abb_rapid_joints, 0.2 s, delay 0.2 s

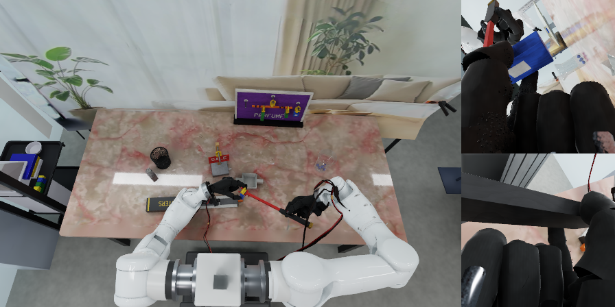R joints -35 -10 5 -93 46 20 55, 271 -262 165, -28 96 4, 2 -4 100, 24, tips 2 -135 190, 10 -162 183, -26 -133 97, -14 -131 88, 7 -125 77. L joints 72 -78 -54 -58 2 -51 -26, 368 -75 121, -57 -82 -9, 82 -57 -1, 27, tips -44 131 193, -35 154 185, -41 124 94, -31 125 85, -12 122 85. Camera -35 -34 1326, 45 1 -89, 2 -100 0
T_ROB_R: MoveAbsJ [-34.7,-9.9,5.1,-93.4,45.8,20.1,54.6], vmax, fine, tool0;
T_ROB_R: g_MoveTo 23.9;
T_ROB_R: Set_thumb [1.6,-135.4,190.0];
T_ROB_R: Set_index [10.5,-162.2,183.3];
T_ROB_R: Set_middle [-26.1,-133.1,96.6];
T_ROB_R: Set_ring [-13.7,-130.7,87.8];
T_ROB_R: Set_little [7.4,-125.1,77.0];
T_ROB_L: MoveAbsJ [72.2,-77.8,-53.8,-58.0,2.2,-51.3,-25.7], vmax, fine, tool0;
T_ROB_L: g_MoveTo 27.3;
T_ROB_L: Set_thumb [-43.5,130.5,192.6];
T_ROB_L: Set_index [-35.0,153.9,185.5];
T_ROB_L: Set_middle [-40.7,123.6,93.5];
T_ROB_L: Set_ring [-30.6,125.4,85.0];
T_ROB_L: Set_little [-12.0,122.5,84.5];

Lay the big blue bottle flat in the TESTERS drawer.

T_ROB_R: g_MoveTo 0.0;
T_ROB_R: Set_thumb [1.4,-135.7,189.9];
T_ROB_R: Set_index [10.4,-162.5,183.4];
T_ROB_L: MoveAbsJ [72.4,-77.5,-53.8,-59.1,1.9,-50.6,-25.8], vmax, fine, tool0;
T_ROB_L: g_MoveTo 0.0;
